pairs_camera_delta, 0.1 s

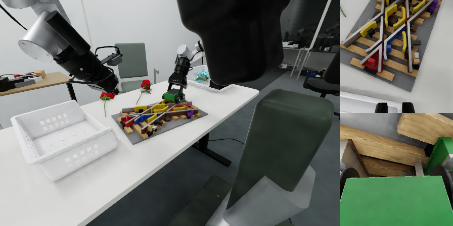R 26 -133 977, -31 95 -5, 85 25 -46, 72. L -210 -81 580, 33 44 84, 85 26 -47, 16. Camera 447, 0 -88 -48

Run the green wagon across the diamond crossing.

R: position x=+3 y=-2 z=+5 rotation rx=+0.3 ry=+0.3 rz=+0.0 grip=-6 | L: position x=+0 y=+0 z=+0 rotation rx=+0.0 ry=-0.1 rz=+0.0 grip=-1
